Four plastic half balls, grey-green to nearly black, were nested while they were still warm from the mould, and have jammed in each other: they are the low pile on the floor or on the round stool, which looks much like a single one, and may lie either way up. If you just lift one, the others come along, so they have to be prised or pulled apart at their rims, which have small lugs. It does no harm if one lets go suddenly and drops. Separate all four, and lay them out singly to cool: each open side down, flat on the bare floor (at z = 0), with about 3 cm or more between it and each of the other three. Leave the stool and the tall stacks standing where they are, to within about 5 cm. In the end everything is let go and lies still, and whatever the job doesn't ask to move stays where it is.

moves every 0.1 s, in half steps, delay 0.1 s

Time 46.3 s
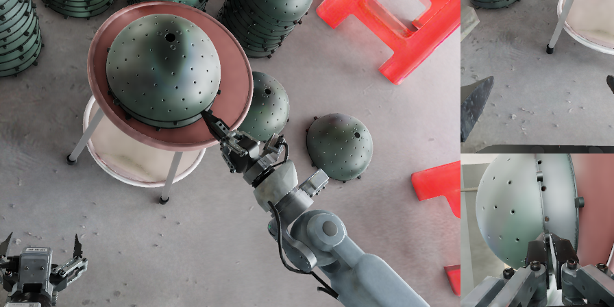C562 R548671337433512573508599490006e659647216 L487706286498559581600498504102e487630139

R500490502
R500460502
R500430502
R500410502e506494499
R498408502e502498498
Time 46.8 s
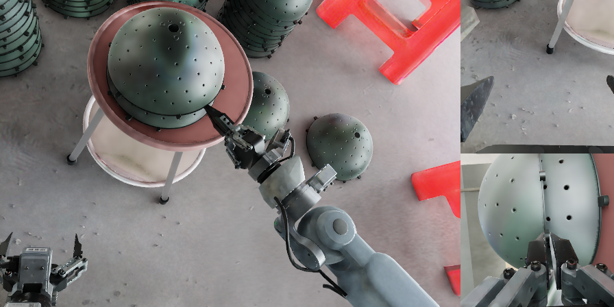C562 R548663337433514573509599490005e660645217 L487706286498559581600498504102e487630139

R500408500
R498410500
R500440502
R500470502
R500494502
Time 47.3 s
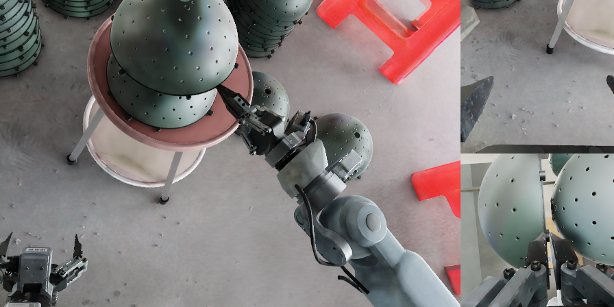C562 R548646337433513573508599490005e661645218 L487706286498559581600498504102e487630139

R502496502
R500496502
R500496502
R500496502
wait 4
R518502486511502510496
R536504471520502519496
R551526454514500516496
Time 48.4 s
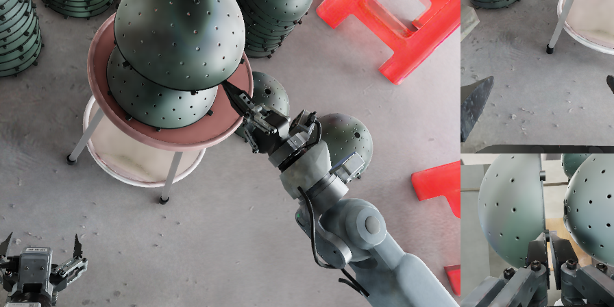C562 R550642335433503574502600498005e662643215 L487706286498559581600498504102e487630139

R555530451509502509496
R555524451505502505496
R553524449503500504496
R553524451503498504496
R553530451503500504496e517456452
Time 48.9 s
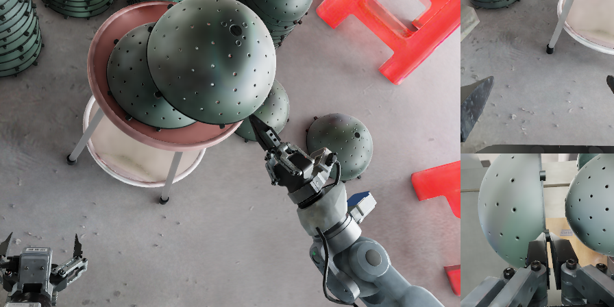C562 R563646324433490574493600508005e669633201 L487706286498559581600498504102e487630139

R553532451e512458453
R553536451500500502496
R551536452
R551540454
R551542454
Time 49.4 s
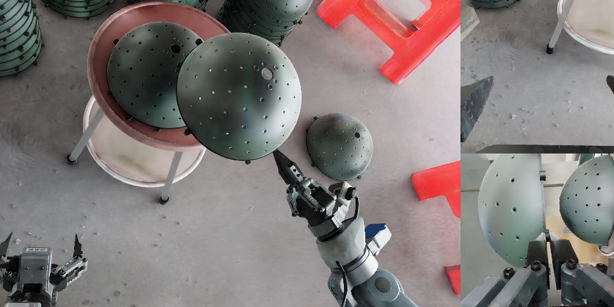C562 R575651312434486574491599511005e673622192 L487706286498559581600498504102e487630139

R551542454500498500496
R550546456
R550552458e499480478
R546554458e497484479
R548552460496500497496
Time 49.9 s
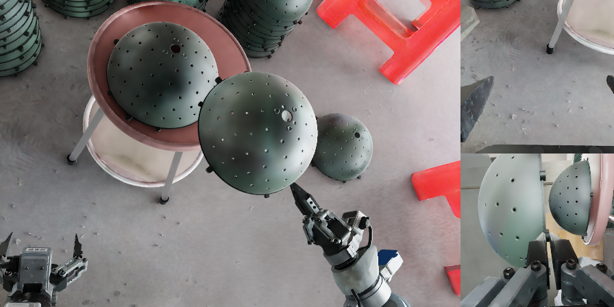C562 R587660302433485573490599512005e675616188 L487706286498559581600498504102e487630139

R546556462494500497496
R543558463494500497496
R541560465494500497496
R541562465494498497496
R539564467494498497496
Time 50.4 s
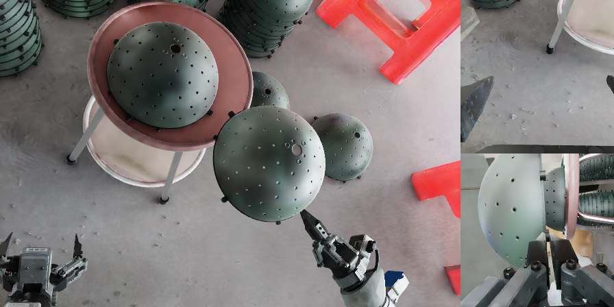C562 R597672294432488573492599509005e674614186 L487706286498559581600498504102e487630139

R539564469495500495496e489512492
R536564473495500495496e487516492
R536566475493500495496
R533566478493500495496
R531566476493498495496
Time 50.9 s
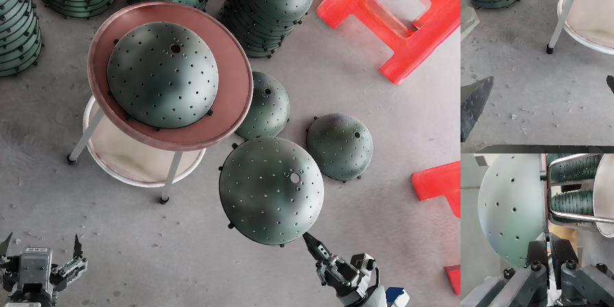C562 R606688287431494572496600505005e673617186 L487706286498559581600498504102e487630139

R529568478493498495496
R529570482493500495496
R524572483493500493496
R522572483491498493496
R522570485491498493496
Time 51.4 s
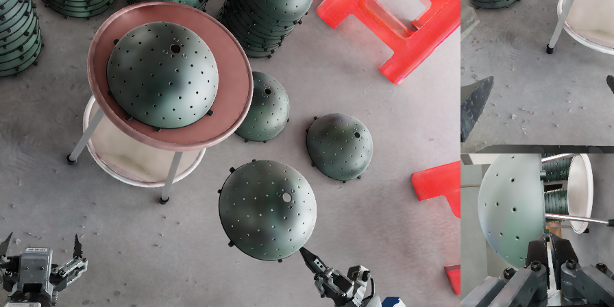C562 R612704282430502571502600499005e670623188 L487706286498559581600498504102e487630139

R520572487491498491496e479530503
R518574488489498490496e479530503
R519574492487500490496
R515574494485500488496
R507576491486498486496
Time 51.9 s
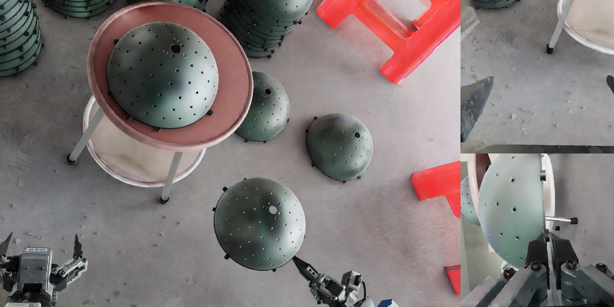C562 R617722280429514569510599490005e667629191 L487706286498559581600498504102e487630139

R501574494482496483496
R496574497479496479496
R494562499484498484496
R496552501491498491496
R498554500493500493496
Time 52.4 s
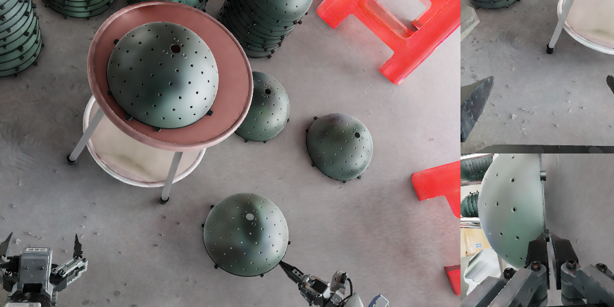C562 R617739280431534564525594477005e666632193 L487706286498559581600498504102e487630139

R501556492491500493496
R501546490491500493495
R501538492493500495495
R501532492494500497494
R501528490494500497494
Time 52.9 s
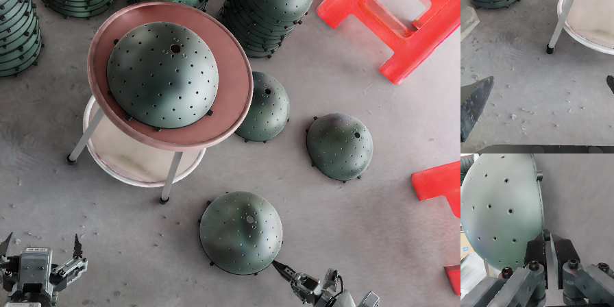C562 R617748281433539563529592473007e663636196 L487706286498559581600498504102e487630139

R501524490495500495494
R499524490495500495494
R499524490
R499522492
R501516492496500497514
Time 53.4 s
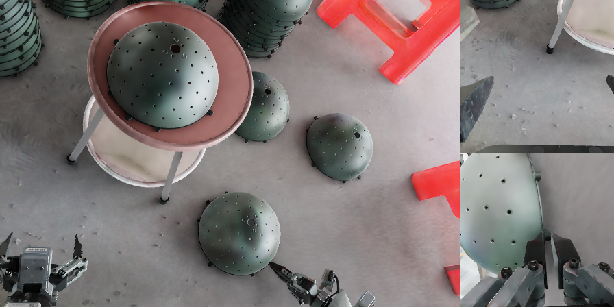C562 R616752280434542562531591471008e662638197 L487706286498559581600498504102e487630139

R501512492496500497510
R501508492498500500508
R499504494
R499504494
R499504494
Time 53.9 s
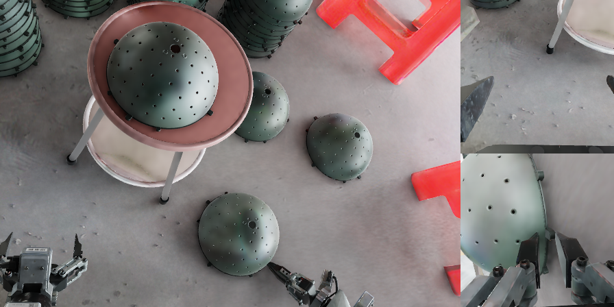C562 R617754280434544562532590470017e661639197 L487706286498559581600498504102e487630139

R499504494
R499502496
hold
hold
R514496486
R530492472500498500500
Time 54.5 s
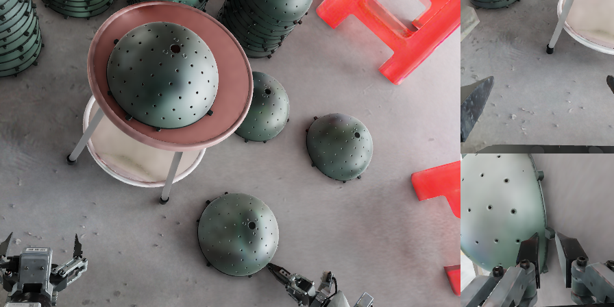C562 R617754279434543562532590470017e662638197 L487706286498559581600498504102e487630139

R527476477510492489500
R517458492519486480500
R492434517523482481509
R480424530525482479509
R466412544527482479507
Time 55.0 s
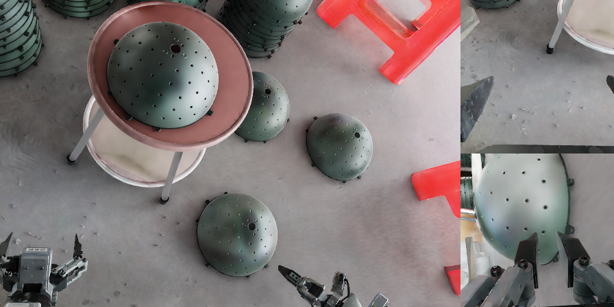C562 R619744279433543561545588486021e668631195 L487706286498559581600498504102e487630139

R457410549525480481500
R452406556523482481500
R450408558523482481500e526460501
R442408557522482483500e520468505
R445410561522484485500
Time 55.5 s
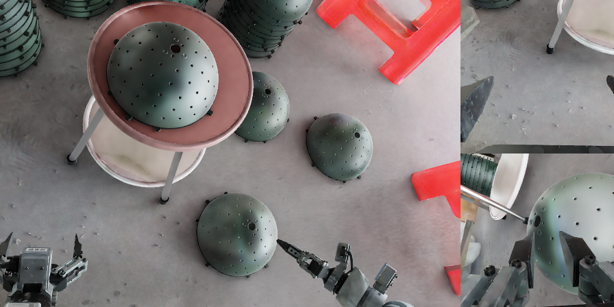C562 R609724292432544559561578512025e676619195 L487706286498559581600498504102e487630139

R443410561522484485500
R443412561521484483500
R439414560521484483500
R437414562522482483500
R435416564524480485500
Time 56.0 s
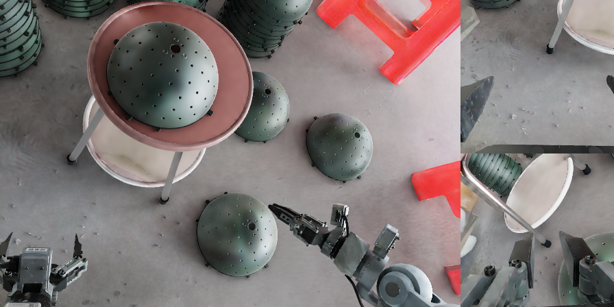C562 R595703307431544557569564535025e681615202 L487706286498559581600498504102e487630139

R435418566524480483500
R433422566525482481500
R429422563525480481500e495526550
R432432557525480481500
R438438558525480481500
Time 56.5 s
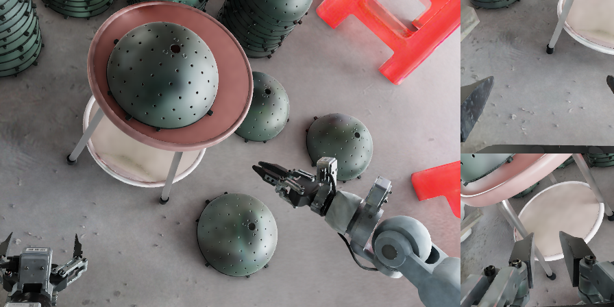C562 R580686322429545554570542558025e682618213 L487706286498559581600498504102e487630139

R441452549522480483500
R448460543522482485500
R466476526513490492500
R473486521513490492500
R471494520514488488500
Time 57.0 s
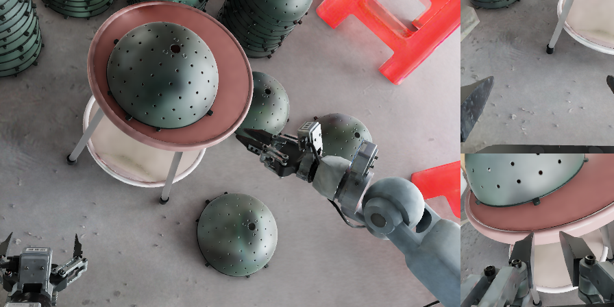C562 R568677332427545551564521573025e679624225 L487706286498559581600498504102e487630139

R471492522513488490500
R480494515509492493500
R487502510507494495500
R487504510507492495500
R488504511507492495500
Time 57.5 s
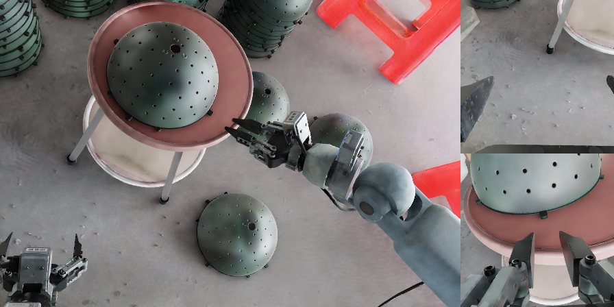C562 R562676335426546549559509580025e677628231 L487706286498559581600498504102e487630139

R488502511509494493500
R489504509507494493500
R487504508507494495500
R493504509504496497500
R496502503
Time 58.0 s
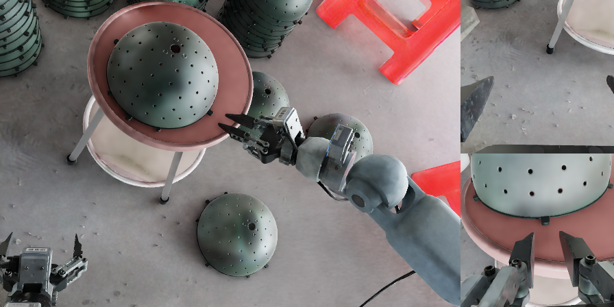C562 R559677337426547547554501584025e675629235 L487706286498559581600498504102e487630139

hold
hold
hold
R491498509
R480496513502496500500
R478498515
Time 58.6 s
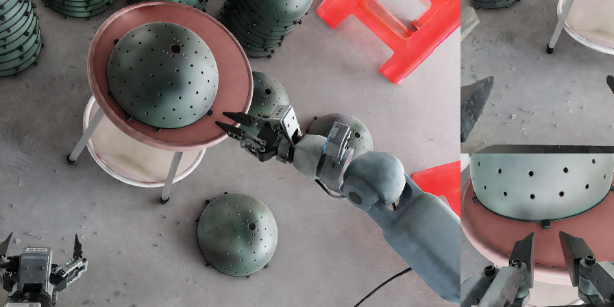C562 R557677338425547547553500585025e674631237 L487706286498559581600498504102e487630139

R482506514
R482510512
R484510512
R493506507498502500488
R498502502498502500488
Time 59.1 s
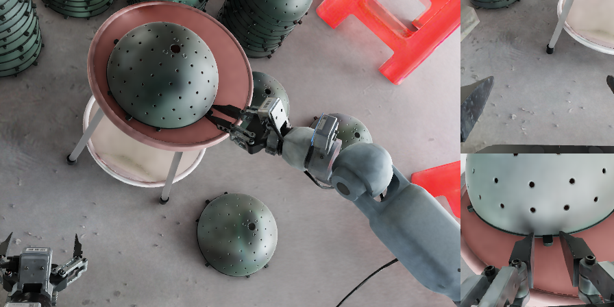C562 R553678341425547546552500585024e670635240 L487706286498559581600498504102e487630139

R500500500500500500478
R500498500500500500484
R500498500500500500492
R500496500500500500492
R500464500500500500492e513482510
R500432500e520472515
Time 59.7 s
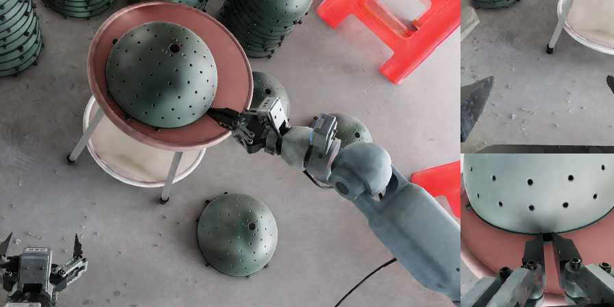C562 R553678341425547546553501585009e670635240 L487706286498559581600498504102e487630139

R499442504
R497474504
hold
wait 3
R521494491503514504492
R539490481507528509492
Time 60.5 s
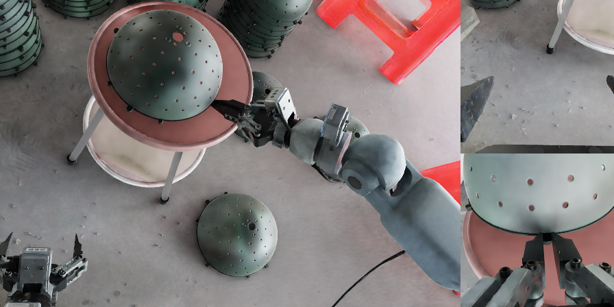C562 R553669342426546548554500584009e673631240 L487706286498559581600498504102e487630139

R548498460505526509492
R551500452503520506492
R557502455503518504492
R555506453501516504492
R555510453500516502492
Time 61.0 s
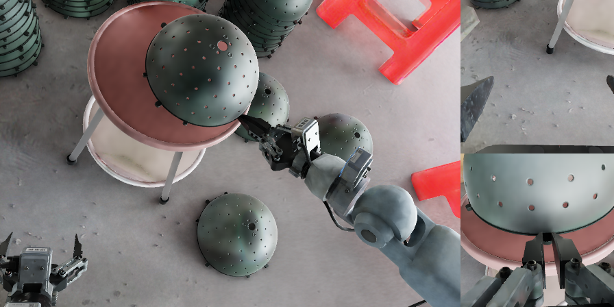C562 R567668335435539565571500571009e680623224 L487706286498559581600498504102e487630139

R557510455502514502492
R557512455502512502492
R558518457500512500492
R556520457500512500492
R556520457500512500492
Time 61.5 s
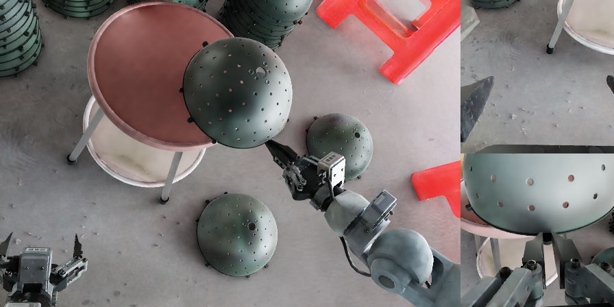C562 R583670324444536575580500560009e686607213 L487706286498559581600498504102e487630139

R558524457498512500492
R556526459500512500492e500468456
R556528461500512500492e497478451
R561530464498512502492
R561530464498512500492
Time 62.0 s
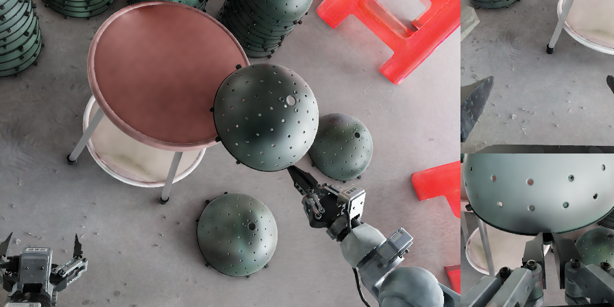C562 R595675316451535580585500552009e687599205 L487706286498559581600498504102e487630139

R559532464500512500492
R559536464500512500492
R561538466498510498492
R559536466498510500492
R557536465498510500492e484500455
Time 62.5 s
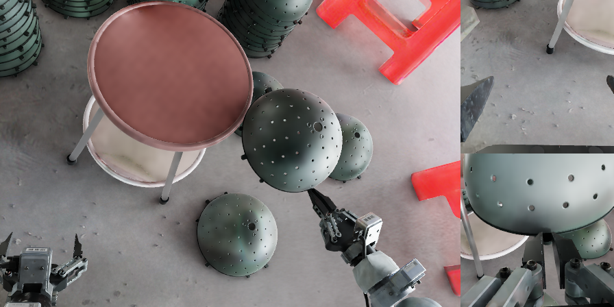C562 R609682308459535584590500544009e685595196 L487706286498559581600498504102e487630139

R557540465498512498492e478506451
R559538468500512498492
R555538469500510500492
R555544467498510500492
R555544467498510500492e468518451
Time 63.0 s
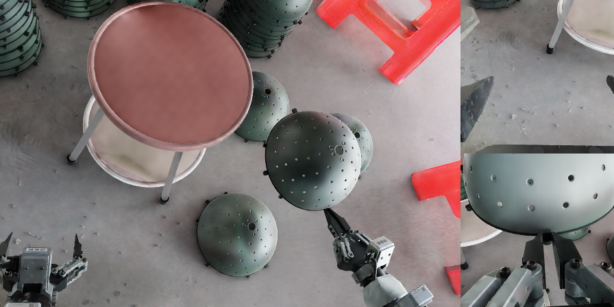C562 R623690300467534588594500535010e681596187 L487706286498559581600498504102e487630139

R555544467498510500492e463522445
R556542471498512500492
R554540475500512498492
R552544473500510498492e463528461
R550546472498510500492e458534456
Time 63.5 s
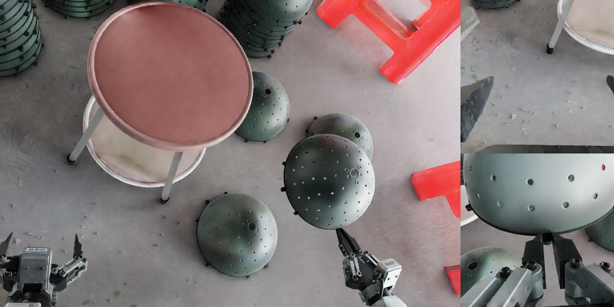C562 R635701293475536590596500527010e675601178 L487706286498559581600498504102e487630139

R556546475498512500492
R553544479500512500492
R552548477498510498492e459538472
R548550474498510500492e450542467
R554548477498514500492
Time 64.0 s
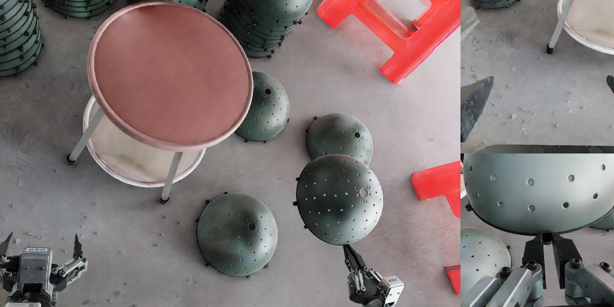C562 R647713286483537591598501518010e666609170 L487706286498559581600498504102e487630139

R553548479498512498492
R545550478498512498492e456542484
R546554476498512500492e446548481
R547554478498514500492
R551552481498514500492
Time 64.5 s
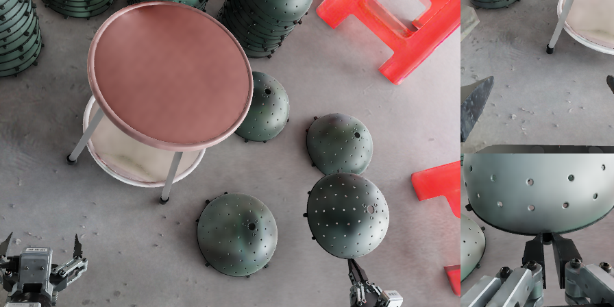C562 R658725281493539592600500508010e655619166 L487706286498559581600498504102e487630139

R545552480496514499492
R541556477496514499492e448548497
R539558479496514499492e438554498
R543558480496518499492
R543556484494520499492
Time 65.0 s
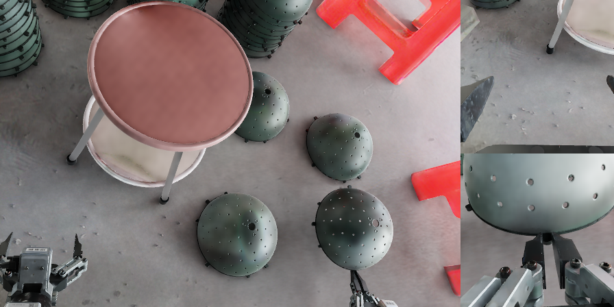C562 R670740276505542591600500494010e645630167 L487706286498559581600498504102e487630139

R532552484494518501492
R520538489496512501492e467530508
R511534491496512501492e465528505
R509532493496514501492
R509528495496512499492
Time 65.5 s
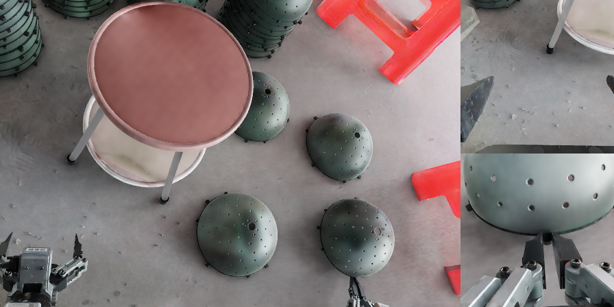C562 R674750273515546588598501483010e639637170 L487706286498559581600498504102e487630139

R504522497498508500492
R501518496
R499518496
R498516498
R498516500
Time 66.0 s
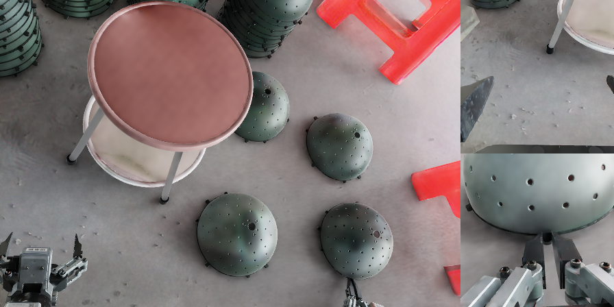C562 R676754273520547586597500478010e637640172 L487706286498559581600498504102e487630139

R498514500
R498510498500500500518
R498506498500500500518
R496504497500500500514
R496504497500500500505
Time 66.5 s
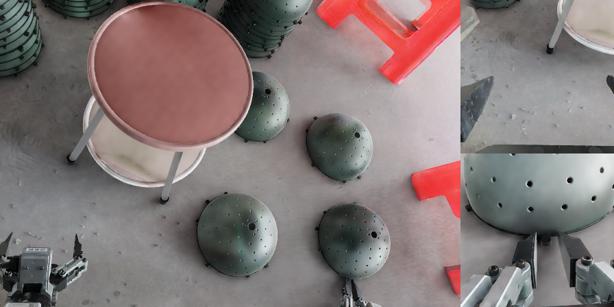C562 R676757273520547586597500477023e636642174 L487706286498559581600498504102e487630139

R496504497
R496502497
R496502497
R499502496
hold
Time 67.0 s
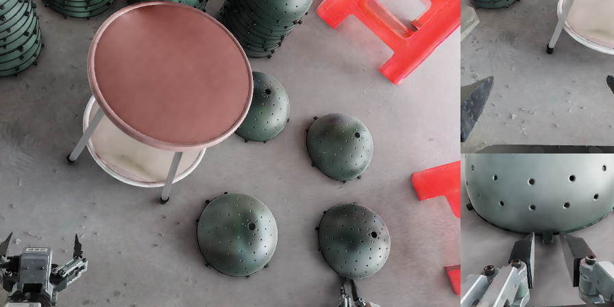C562 R676757273520547586597500477026e636641173 L487706286498559581600498504102e487630139

hold
R497486490
R495470479
R496450473500500500509
R497434477500500500509
R498416484500500500519
R498406486500500500515
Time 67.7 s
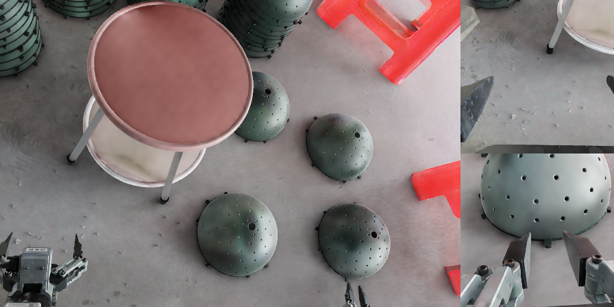C562 R674746268520547586597500478035e637633165 L487706286498559581600498504102e487630139

R498402488500500500523
R498402488500500500516
R499440494500500500510
R500478498e511478493
Re510494501
